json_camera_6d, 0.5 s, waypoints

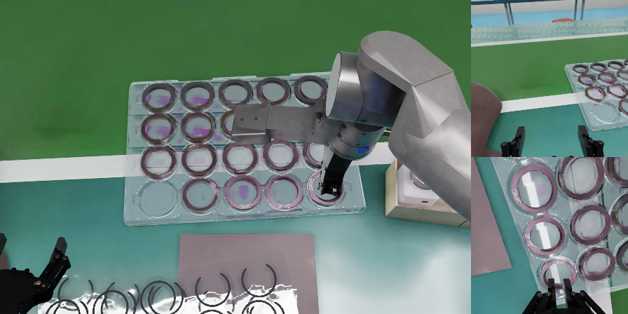R 134 34 709, -1 40 92, 20 -90 40, 11. L -260 113 601, 6 -73 68, 100 6 -2, 70. Camera 705, -1 -43 -90
{"right": {"position": [0.134, 0.034, 0.709], "rotation": [-0.980, -0.184, 0.071, 0.197, -0.897, 0.396], "gripper": 0.011}, "left": {"position": [-0.260, 0.113, 0.601], "rotation": [0.033, -0.682, -0.730, 0.998, 0.064, -0.015], "gripper": 0.070}}

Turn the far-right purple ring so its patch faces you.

{"right": {"position": [0.141, 0.037, 0.719], "rotation": [-0.981, -0.181, 0.074, 0.195, -0.897, 0.396], "gripper": 0.011}, "left": {"position": [-0.260, 0.113, 0.601], "rotation": [0.033, -0.682, -0.730, 0.998, 0.064, -0.015], "gripper": 0.070}}
